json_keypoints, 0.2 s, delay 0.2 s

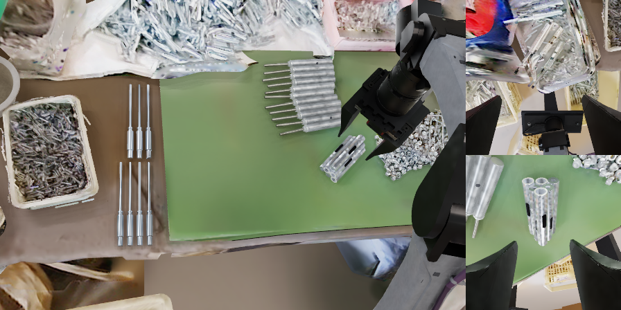R 363 -370 73, -3 -1 -100, -72 -69 3, 56. L 272 355 315, 46 -1 -89, 1 -100 1, 87. Camera -1 1 870, 38 -18 -91, -7 -98 17
{"right": {"points": [366.3, -368.6, 193.0, 390.5, -343.8, 72.0, 335.7, -396.1, 74.0]}, "left": {"points": [217.0, 355.8, 421.3, 272.1, 301.2, 315.3, 271.2, 408.1, 313.7]}}

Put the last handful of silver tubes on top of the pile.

{"right": {"points": [394.2, -373.2, 237.3, 436.3, -338.5, 117.7, 358.8, -412.4, 117.0]}, "left": {"points": [217.0, 355.8, 421.5, 272.2, 301.2, 315.5, 271.3, 408.1, 313.9]}}
